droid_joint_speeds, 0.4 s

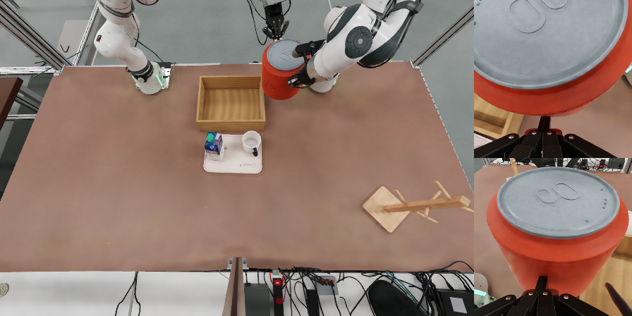R joints 71 30 39 -89 -68 104 112, 26 209 295, 67 25 -70, 33 -95 -3, 0. L joints -47 -21 14 -138 -17 101 135, 251 262 286, -42 -13 -90, -29 96 -1, 0. Camera 815 23 937, -33 -1 -94, 0 100 -2

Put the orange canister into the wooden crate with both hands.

[-0.08, -0.25, 0.03, -0.33, 0.09, 0.01, 0.15, 1.00, -0.11, 0.27, -0.08, 0.26, -0.10, 0.01, -0.02, 1.00]
